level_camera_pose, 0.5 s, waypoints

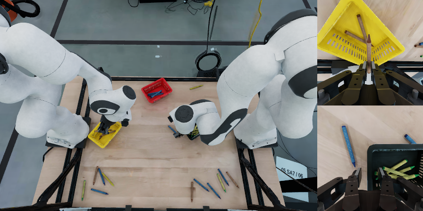R 137 965 306, 14 99 9, 83 -17 53, 32. L -306 915 308, -56 80 -21, 19 -12 -98, 7. Camera 1016, -1 90 44, 100 1 0
R534741326514599509583483553032 L423729327444580479519488402007

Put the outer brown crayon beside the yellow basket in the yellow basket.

R535741327514599509583483553032 L425739328441578478527494404019
